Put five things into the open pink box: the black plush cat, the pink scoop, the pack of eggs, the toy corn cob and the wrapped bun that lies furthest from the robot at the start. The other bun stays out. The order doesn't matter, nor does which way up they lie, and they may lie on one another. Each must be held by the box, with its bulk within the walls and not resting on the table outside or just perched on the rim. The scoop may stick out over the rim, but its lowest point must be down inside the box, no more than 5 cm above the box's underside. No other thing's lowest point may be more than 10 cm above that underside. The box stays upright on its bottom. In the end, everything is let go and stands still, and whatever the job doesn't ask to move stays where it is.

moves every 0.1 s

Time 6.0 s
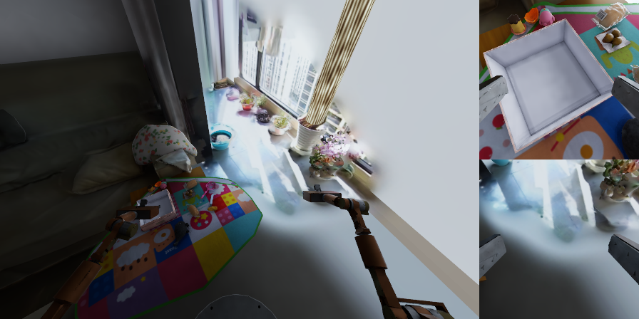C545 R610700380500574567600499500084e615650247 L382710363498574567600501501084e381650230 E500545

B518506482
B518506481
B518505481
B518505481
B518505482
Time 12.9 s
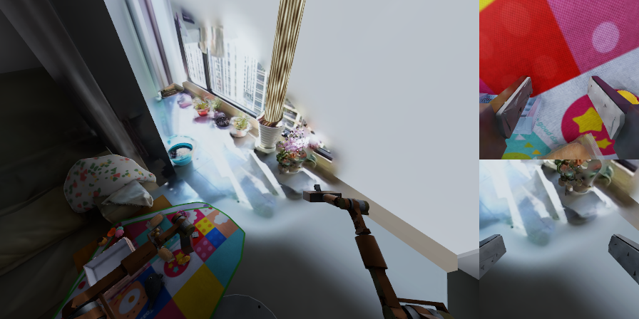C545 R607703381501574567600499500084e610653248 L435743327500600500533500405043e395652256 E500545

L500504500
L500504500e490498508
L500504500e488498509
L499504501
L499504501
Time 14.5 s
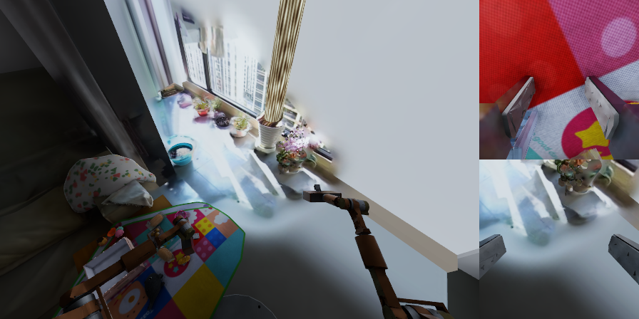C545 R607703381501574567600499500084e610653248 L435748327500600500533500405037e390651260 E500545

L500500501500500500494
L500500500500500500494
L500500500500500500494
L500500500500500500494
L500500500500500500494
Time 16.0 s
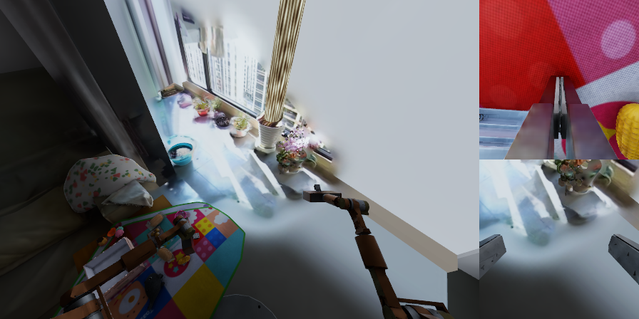C545 R607703381501574567600499500084e610653248 L435748328500600500533500405000e390651260 E500545

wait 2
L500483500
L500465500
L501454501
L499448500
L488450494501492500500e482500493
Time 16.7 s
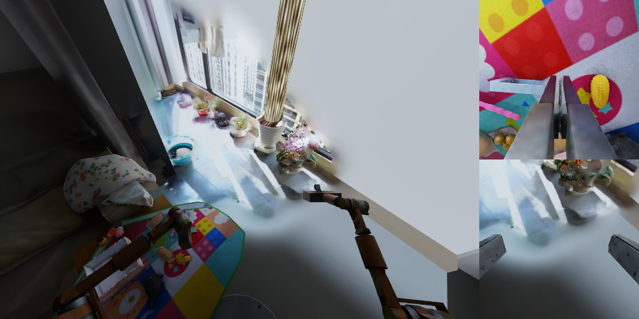C545 R607703381501574567600499500084e610653248 L436729328500600500532500405000e387651259 E500545

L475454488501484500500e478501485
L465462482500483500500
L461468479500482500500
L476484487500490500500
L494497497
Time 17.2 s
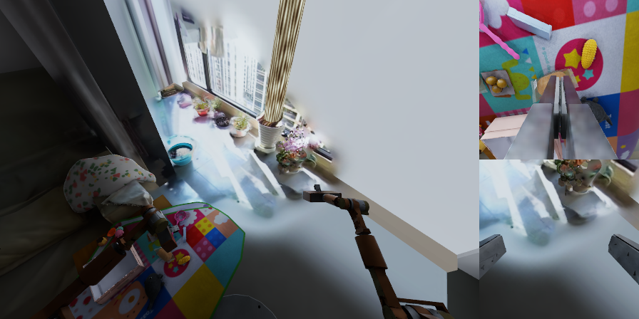C545 R606703381500574567600499500084e610653248 L420711320500600500558500418000e377652248 E500545

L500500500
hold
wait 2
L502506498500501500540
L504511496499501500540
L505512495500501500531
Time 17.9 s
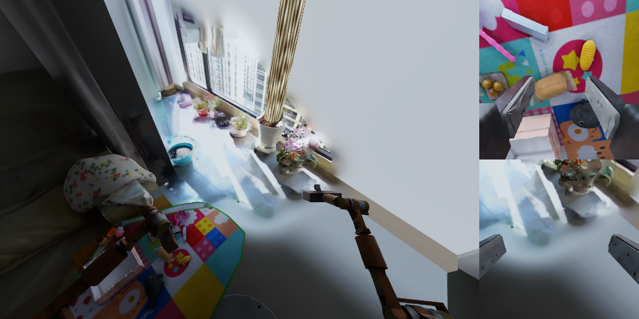C545 R607703381501574567600499500084e610653248 L421713319500600500557500418040e378652248 E500545

L504512495500501500510
L504512495
L504512495
L504512495
L504512495500501500500e495499499
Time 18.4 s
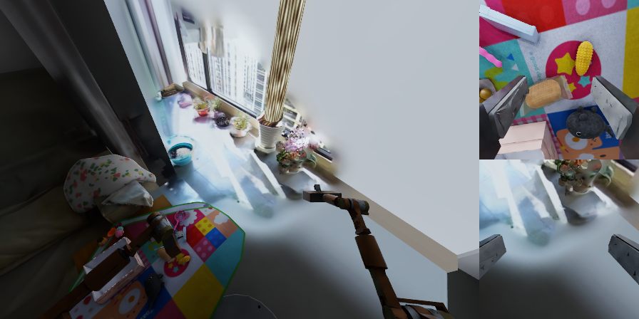C545 R607703381501574567600499500084e610653248 L424720316501600500556500417049e379652245 E500545

L504512495e495499500
L503512495
L504512495500501500500
L504512495
L504512495500501500500
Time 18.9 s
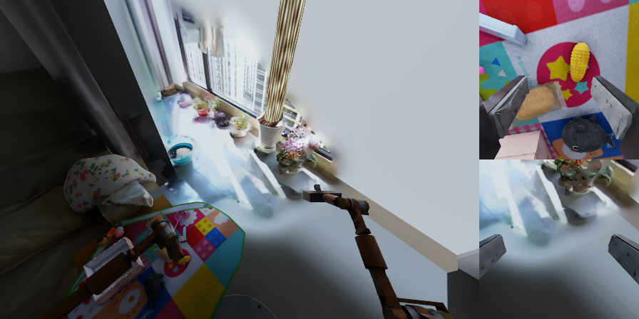C545 R607703381501574567600499500084e610653248 L426726314501600500554500416049e378652244 E500545

L504512495
L504512495500501500500
L504512495e497499502
L504512495500501500500e496499503
L503512495
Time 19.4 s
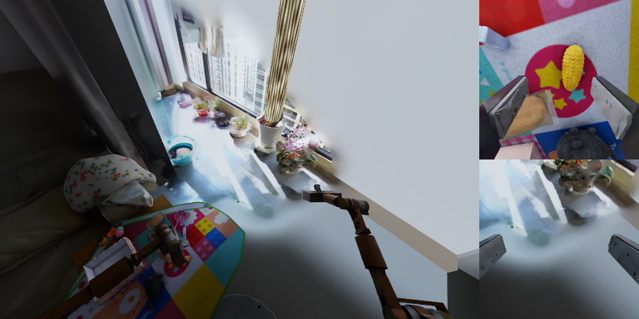C545 R607703381501574567600499500084e610653248 L428733311501600500553500415049e378652244 E500545

L504512495500501500500
L503511495
L504510496
L503510496500501500500
L503509496
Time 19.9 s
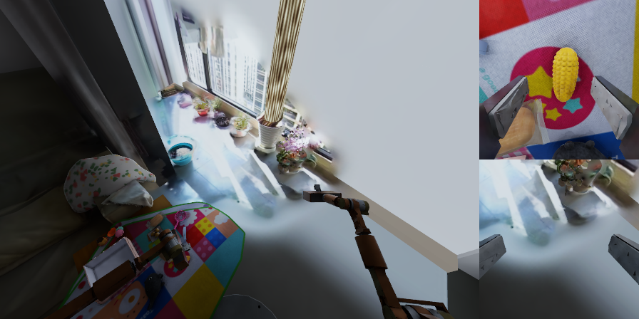C545 R607703381501574567600499500084e610653248 L430738309501600500552500414049e379652243 E500545

L503507497e498499504
L503506497e497499505
L501506497500501500500
L501505498
L501505499
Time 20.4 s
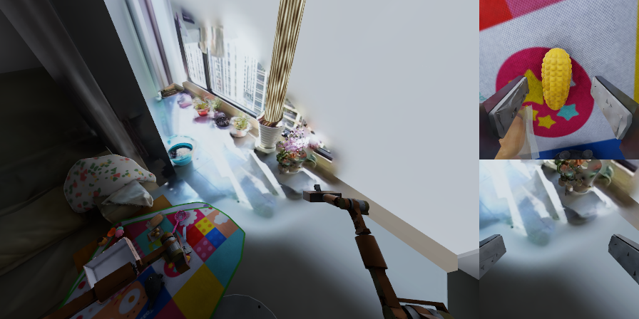C545 R607703381501574567600499500084e610653248 L431742307501600500551499414049e378652243 E500545

L500505500
L500505500
L500505500
L500504500e498499506
L500504500e497499507
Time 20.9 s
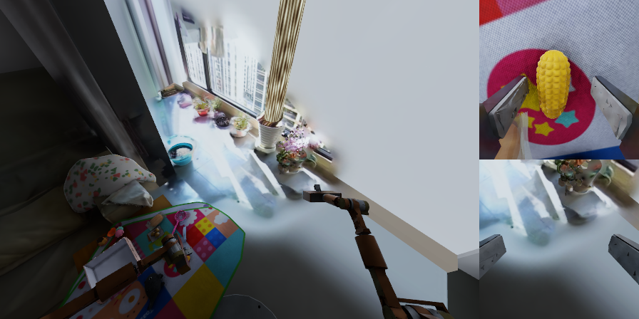C545 R607703381501574567600499500084e610653248 L432745307501600500550499414049e378652244 E500545

L500504501
L500504501
L500505500
L500505500
L500504500
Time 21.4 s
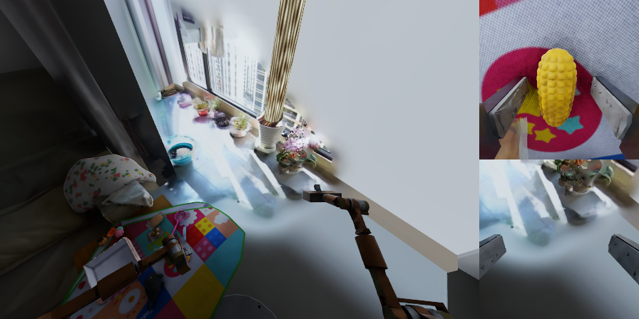C545 R607703381501574567600499500084e610653248 L431747307500600500551500414049e378652245 E500545

L500503500
hold
hold
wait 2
L501500500500500500495
L500500500499500500495
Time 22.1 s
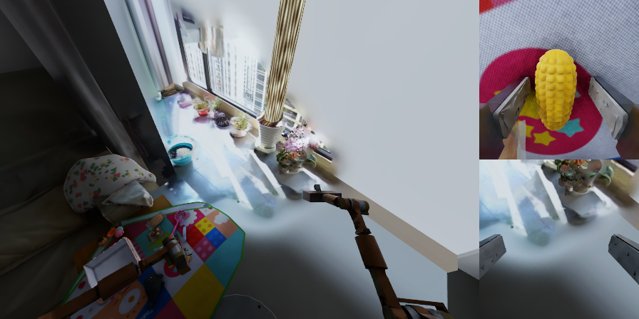C545 R607703381501574567600499500084e610653248 L431748307501600500551499414045e378652245 E500545

L500500500500500500494
L500500500500500500494
L499500500500500501494
L500500501500500500494
L500500500500500500494
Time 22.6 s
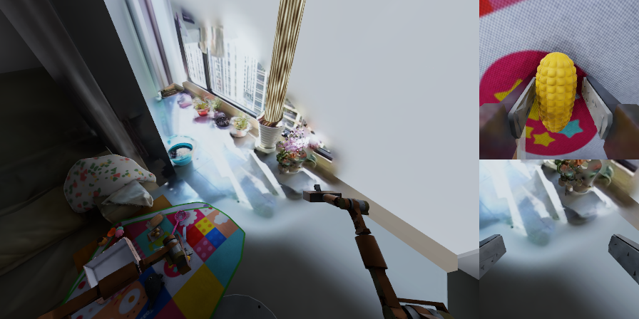C545 R607703381501574567600499500084e610653248 L431748307501600499551499414033e378652246 E500545

L499500500500500500494
L500500500500500500494
L500500500500500500494
L500500500500500500494
L500500500500500500494
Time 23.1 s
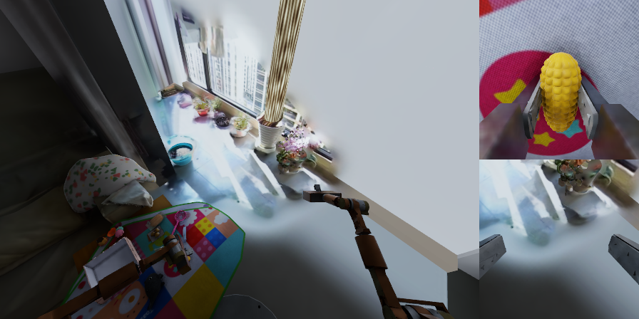C545 R607703381501574567600499500084e610653248 L431748307501600499551499414023e378652246 E500545

L500500500500500500494
L500500500500500500495
L500500500500500500495
L500483500500500500507
L500465501
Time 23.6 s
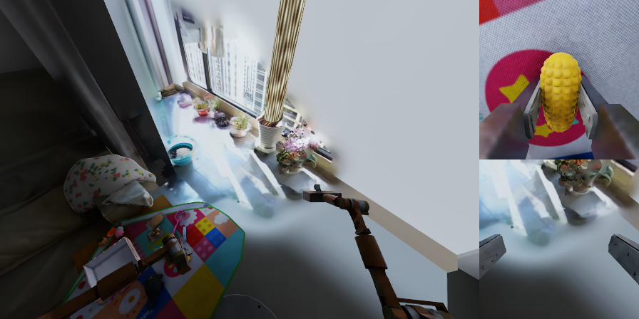C545 R607703381501574567600499500084e610653248 L432743307501600499550499413023e377652244 E500545

L487458496500492500500
L473456492500484501500
L463462488500482501500
L458468487500482500500
L455470485500482500500
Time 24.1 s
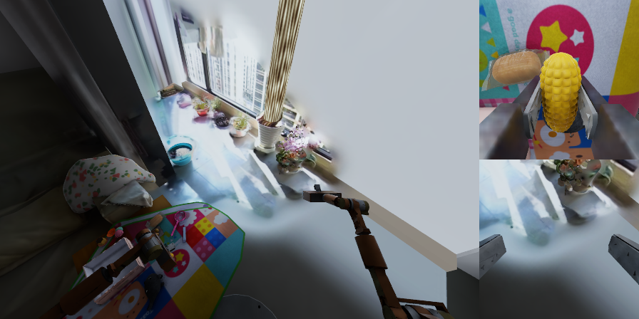C545 R607704381499574567600499502084e613654248 L417723298501600500575499434023e372651228 E500545

L456469486500482500500
L475483491500490500500
L495497497e502500494
hold
hold
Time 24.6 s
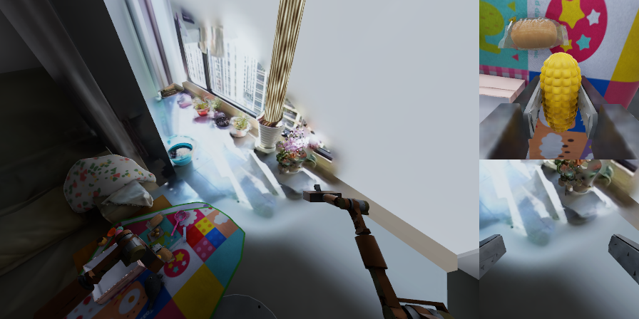C545 R607704381499574567600499502084e613654248 L408717295501600500583499444023e367649220 E500545

L489505498499500500500e496498495
L460516489498500499500e485493479
L427526478498499498500e474484461
L401529468499497499500e468477450
L391522463500497501500e469472449
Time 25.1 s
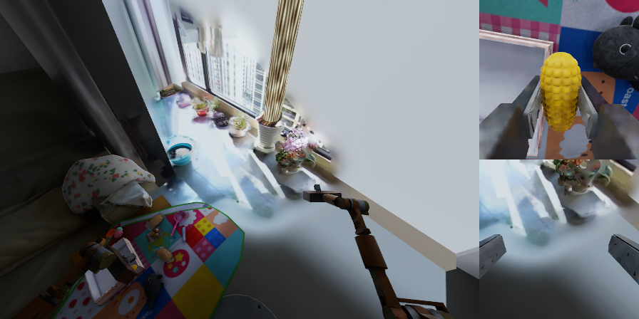C545 R607704381499574567600499502084e613654248 L374728285503600499583497444023e358643205 E500545

L402512465501498502500e475474458
L436504476502498502500e484481473
L475501489e494492489
L497500498
hold
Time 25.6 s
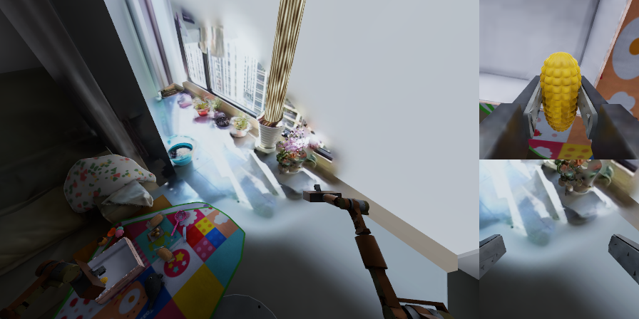C545 R607703381501574567600499500084e610653248 L350728281500600500583500445023e348635200 E500545

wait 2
L499504504
L497508507
L498511505
L500513501
L500512500
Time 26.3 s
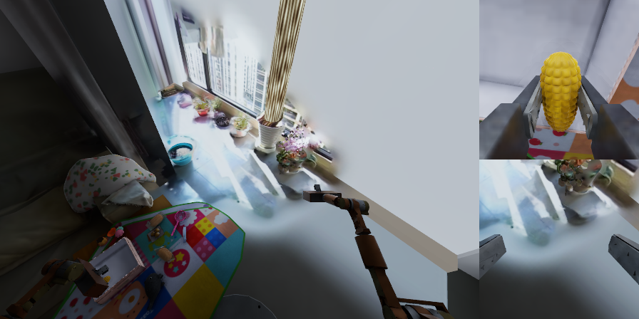C545 R607704381499574567600499502084e613654248 L351735277500600500584500446023e353637196 E500545

L500511500
L501510500
L501510500
L500508501
L500507500
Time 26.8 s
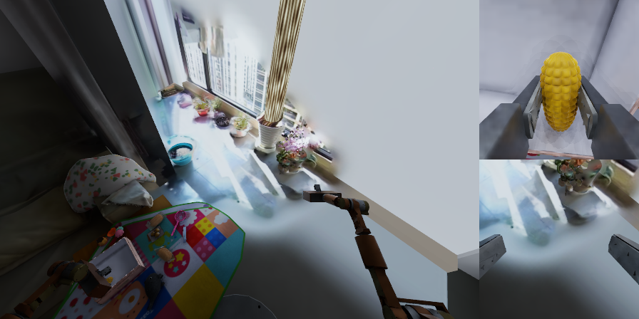C545 R607704381499574567600499502084e613654248 L351740277500600500584500446023e354639198 E500545

L500507500
L500507500
L500506500
L500505500
L500505501
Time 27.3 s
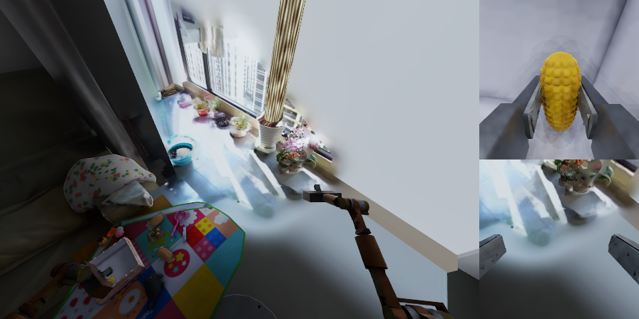C545 R607704381499574567600499502084e613654248 L351743277500600500584500446023e354639198 E500545

L500503501
L500503500
L500504500
L500505500
L501505500
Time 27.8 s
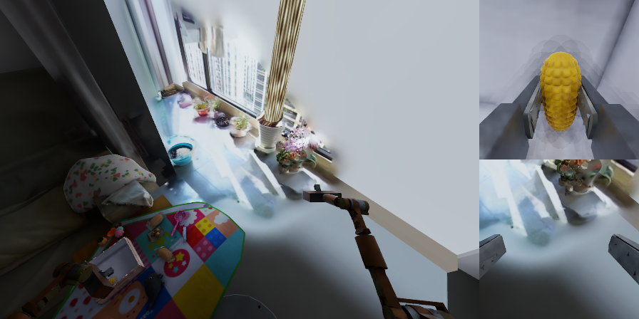C545 R607704381499574567600499502084e613654248 L351746277500600500584500447023e355640199 E500545

L501504500
L500504500
L500505500
L500505500
L500503500
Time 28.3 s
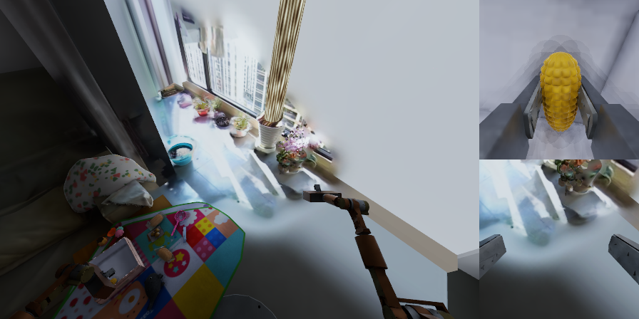C545 R607704381499574567600499502084e613654248 L352748277500600500584500447023e356640200 E500545

hold
hold
hold
hold
L500500500499500500515
L500500500499500500515
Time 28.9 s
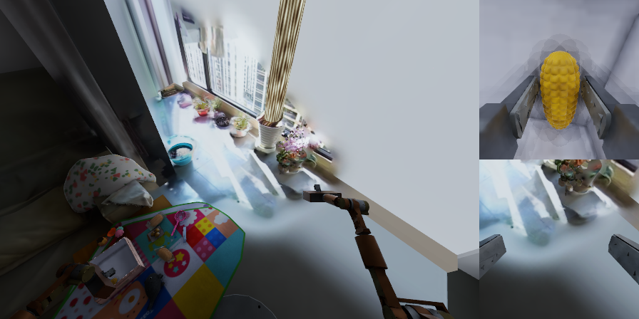C545 R607704381499574567600499502084e613654248 L352748277501600500584499446035e355640200 E500545

hold
hold
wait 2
L500479500
L500458501
L508453511500492500500
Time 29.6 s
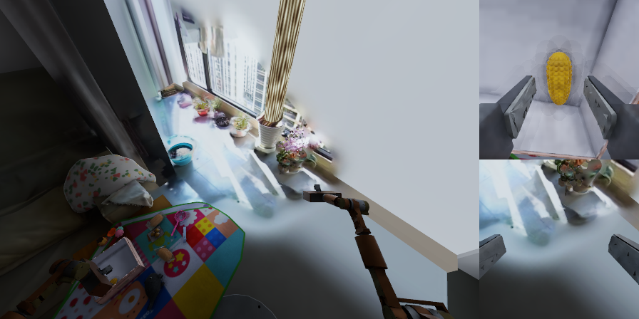C545 R607704381499574567600499502084e613654248 L353737278500600499586499448037e355640199 E500545

L517455520500484500500
L525462530501483500500
L529468533500483500500
L531469535500484500500
L531468537501485500500
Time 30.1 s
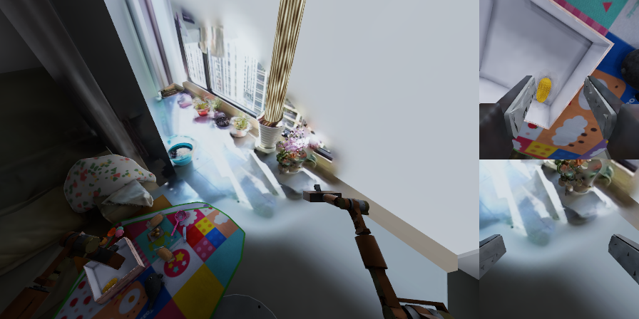C545 R607703381501574567600499500084e610653248 L364716299500600499597500476037e359645215 E500545

L518482522501492500500
L505496507
hold
hold
hold
L503503503e502501504
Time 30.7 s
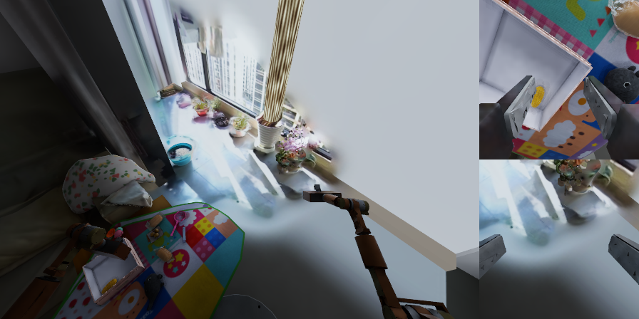C545 R607704381499574567600500502084e613654248 L369714298500600500598500483037e366649216 E500545

L511511513500499499500e506504514
L520521526e512508526
L530528538500499498500e519510538
L539532545e524510547
L545532551500499499500e527507553
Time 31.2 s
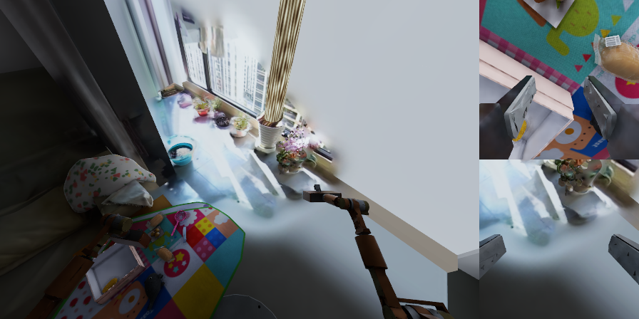C545 R607704381499574567600500502084e613654248 L383729315502600498599497485037e374653232 E500545

L549529554e530504557
L548524553e531500557
L545519550501501500500e530496554
L540514545501502501500e527493549
L534509538e524491542
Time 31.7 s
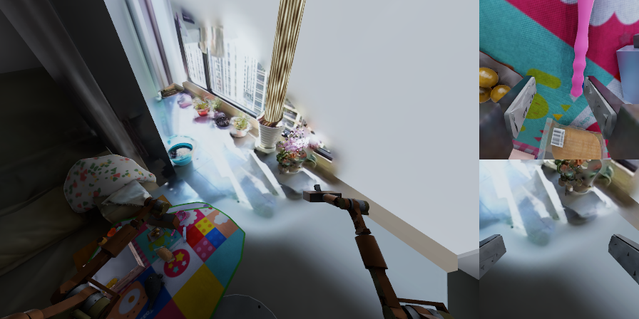C545 R607704381499574567600500502084e613654248 L404740339502600499599498484037e387652258 E500545

L525504529501501501500e518492531
L514501517e511495518
L505500507e504498506
hold
hold
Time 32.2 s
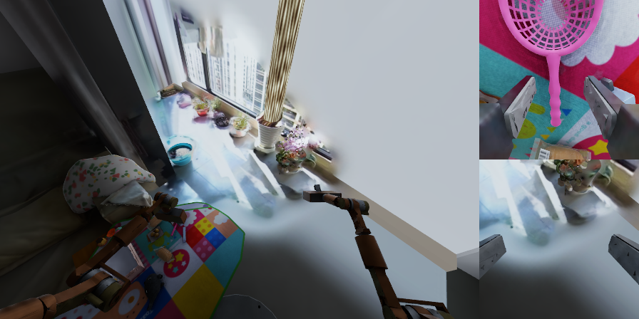C545 R607704381499574567600500502084e613654248 L411741348501600500599499483037e393650267 E500545

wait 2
L500502500500500501495
L499505501500500501495
L498505502
L498505501
L499504501
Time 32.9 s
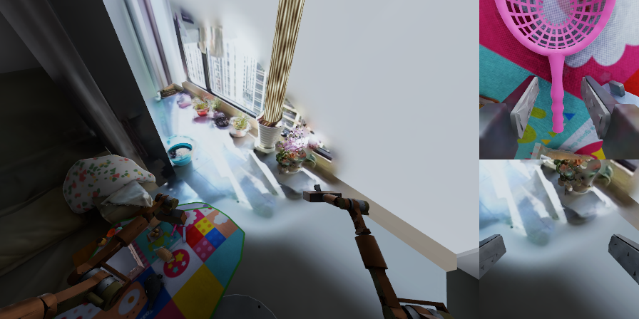C545 R607704381499574567600500502084e613654248 L410744347500600499599500483032e393650268 E500545

L499504501
L499503502501499500500e493498503
L500503501e493498503
L499504500
L500504500
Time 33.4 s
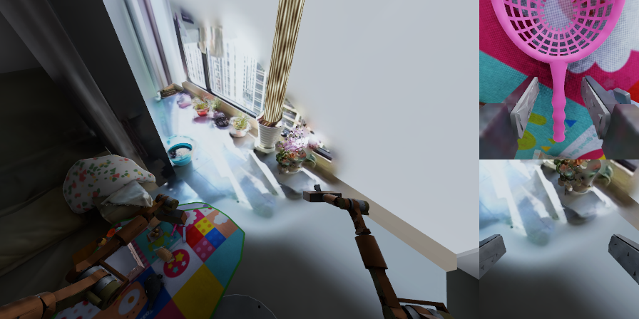C545 R607704381499574567600500502084e613654248 L410745348500600501599500484032e391649269 E500545

L500504500
L500505500
L500505500
L500504500
L500502501
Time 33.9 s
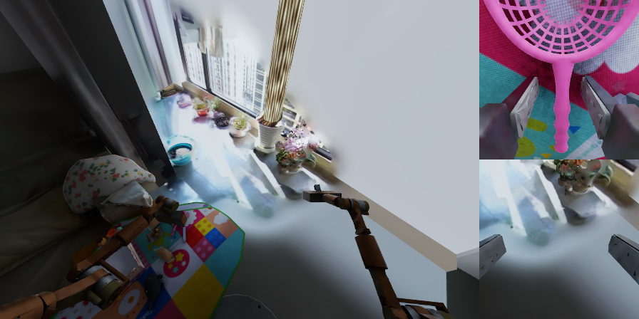C545 R607704381499574567600500502084e613654248 L409748348499600500599501484032e391649270 E500545

hold
Le496499503
Le496499503
hold
hold
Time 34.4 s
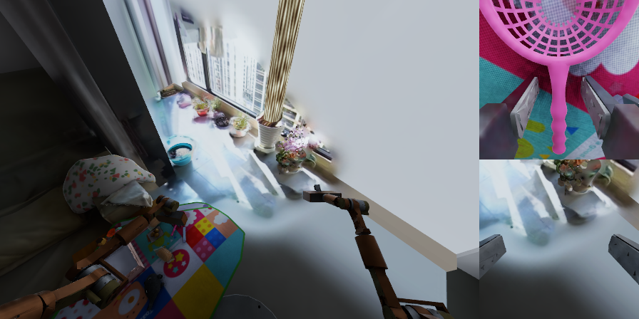C545 R607704381499574567600500502084e613654248 L410748348500600500599500484032e390649270 E500545

hold
L500500500500500500495
L500500500500500500495
L500500500500500500493
L500500500500500500493
L500500500500500500493
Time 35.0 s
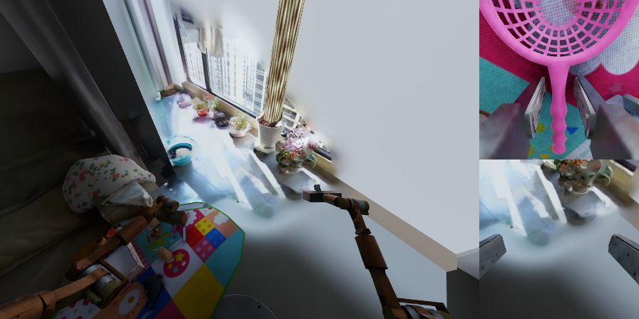C545 R607704381499574567600500502084e613654248 L410748348500600500599500484020e390649270 E500545

L500500500500500500493
L500500500500500500493
L501499500500500500493
L500500500500500500495
L500500500500500500495
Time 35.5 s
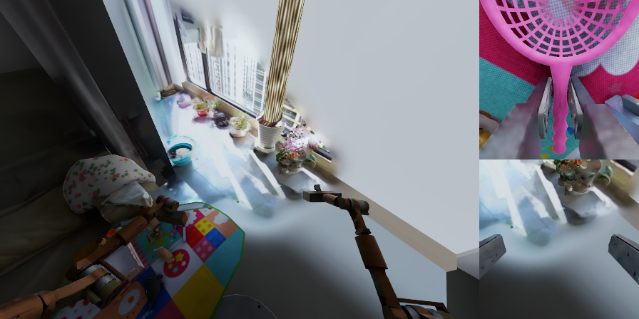C545 R607704381499574567600500502084e613654248 L410748348500600500599500484011e390649270 E500545

L500500500500500500495
L500500500500500500495
L500482500499500500506
L500465500
L489458492500502499500
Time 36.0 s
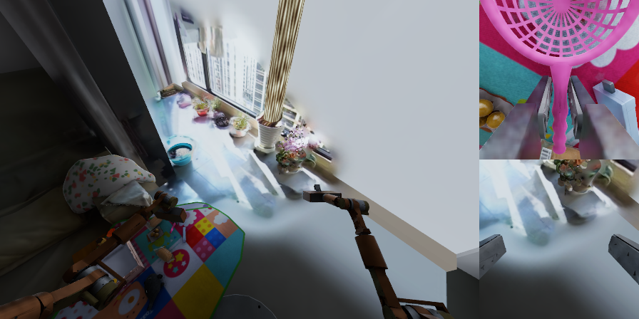C545 R607704381499574567600500502084e613654248 L410738348500600500599500483011e388649268 E500545

L479456483500504500500
L469463474
L466468471
L464470470
L464470469
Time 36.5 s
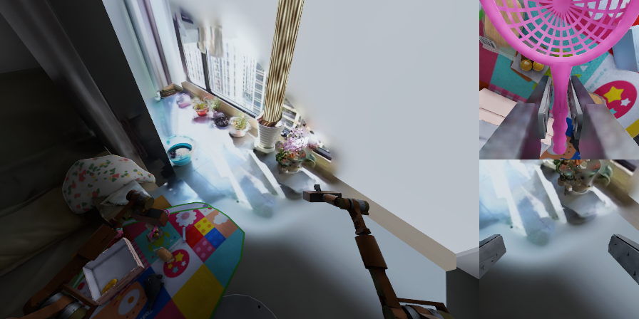C545 R607704381499574567600500502084e613654248 L393718334500600500598500481011e375651253 E500545

L479483482
L495497495
hold
hold
L489506491500500499500e494500489
